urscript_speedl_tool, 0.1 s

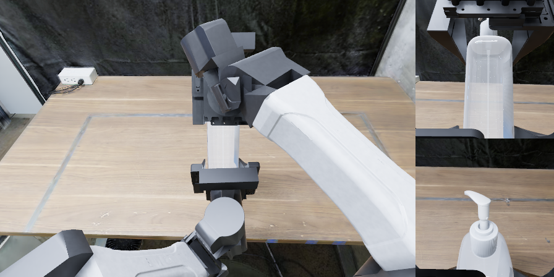R 25 360 397, 1 62 78, 100 0 -1, 66. L 23 452 348, -2 -10 100, 100 -1 2, 74. Camera 643, -1 73 69, 100 2 0

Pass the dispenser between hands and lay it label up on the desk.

speedl(in_tool([-0.001, -0.004, -0.002, 0.00, 0.00, 0.00]), a=5) # right
rq_move(169) # right
speedl(in_tool([0.000, -0.001, 0.009, 0.00, 0.00, 0.00]), a=5) # left
rq_move(0) # left
